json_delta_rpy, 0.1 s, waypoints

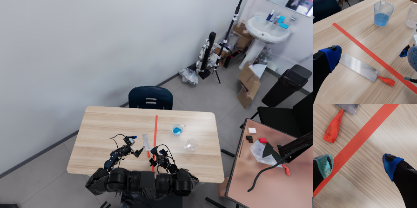R 249 -18 38, 46 30 -84, 68 -72 12, 67. L 295 101 191, 64 -71 -30, -73 -68 4, 90. Camera -118 -34 1354, 54 3 -84, 6 -100 1

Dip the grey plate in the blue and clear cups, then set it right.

{"right": {"position": {"x": 30.2, "y": 37.6, "z": 1.0}, "rotation": {"roll": 5.0, "pitch": -0.6, "yaw": -12.8}, "grip": 0.75}, "left": {"position": {"x": -7.5, "y": 9.2, "z": 12.3}, "rotation": {"roll": 0.2, "pitch": -2.7, "yaw": -3.8}, "grip": 1.00}}
